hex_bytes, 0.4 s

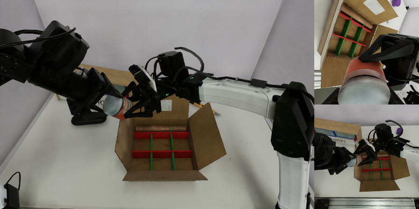R -85 364 390, -85 11 -52, 52 0 -85, 59. L -112 336 373, 55 75 35, 66 -66 36, 60. Camera 678, 1 67 74, 100 -2 0

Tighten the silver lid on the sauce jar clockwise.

800800800800800800CDF8067FA80280081FE93CAE
